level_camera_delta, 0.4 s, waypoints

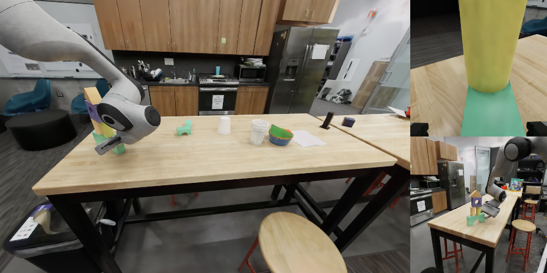R -373 357 548, -74 59 32, 39 0 92, 78. Camera 414, 2 50 87, 100 -3 0

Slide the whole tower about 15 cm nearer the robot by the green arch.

R500499509499503500501
